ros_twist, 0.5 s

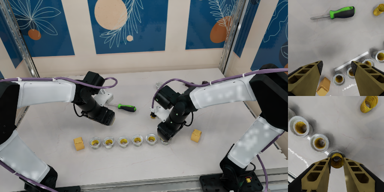R 207 -115 48, 23 19 -95, 66 -75 1, 26. L 282 143 85, 36 -20 -91, -50 -87 0, 68. Camera -297 19 676, 77 -7 -64, -9 -100 0

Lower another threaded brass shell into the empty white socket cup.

right_twist: {linear: {x: -0.001, y: 0.000, z: -0.002}, angular: {x: -0.01, y: 0.00, z: 0.00}}
right_gripper: {position: 0.022}
left_twist: {linear: {x: 0.000, y: 0.000, z: 0.000}, angular: {x: 0.00, y: 0.00, z: 0.00}}
left_gripper: {position: 0.068}
